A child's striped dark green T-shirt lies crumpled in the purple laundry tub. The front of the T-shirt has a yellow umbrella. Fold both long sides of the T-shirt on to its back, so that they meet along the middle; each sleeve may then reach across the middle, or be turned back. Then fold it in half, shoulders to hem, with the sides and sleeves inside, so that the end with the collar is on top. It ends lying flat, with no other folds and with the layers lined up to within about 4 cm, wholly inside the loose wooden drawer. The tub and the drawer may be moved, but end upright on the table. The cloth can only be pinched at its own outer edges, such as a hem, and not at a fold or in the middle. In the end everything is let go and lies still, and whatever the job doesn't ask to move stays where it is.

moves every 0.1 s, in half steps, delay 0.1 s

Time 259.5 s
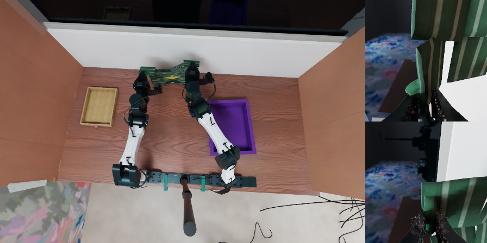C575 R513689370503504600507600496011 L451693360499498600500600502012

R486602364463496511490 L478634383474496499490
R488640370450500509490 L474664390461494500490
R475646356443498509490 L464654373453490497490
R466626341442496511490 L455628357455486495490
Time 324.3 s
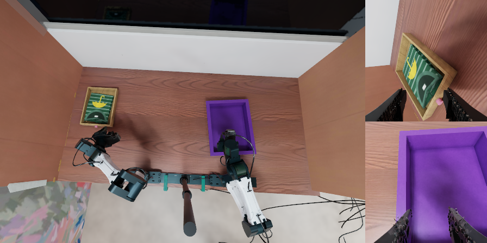C575 R563743293502566575600498499038 L389750303496560580526578443037

hold
hold
hold
hold
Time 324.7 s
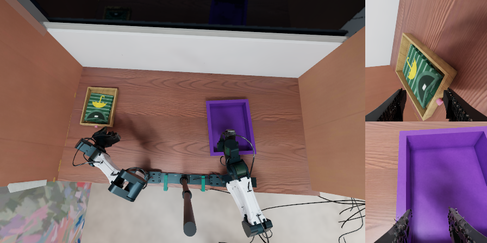C575 R563743293502566575600498499038 L389750303496559580526578443037

hold
hold
hold
hold
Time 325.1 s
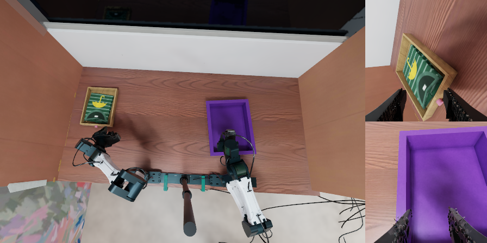C575 R563743293502566575600498499038 L389750303496559580526578444037

hold
hold
hold
hold
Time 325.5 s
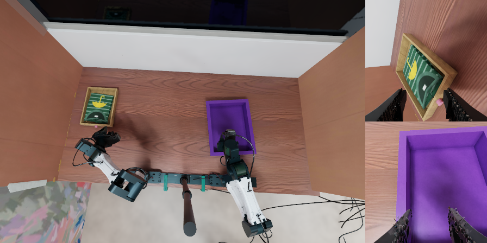C575 R563743293502566575600498499038 L389750303496559580526578444037

done
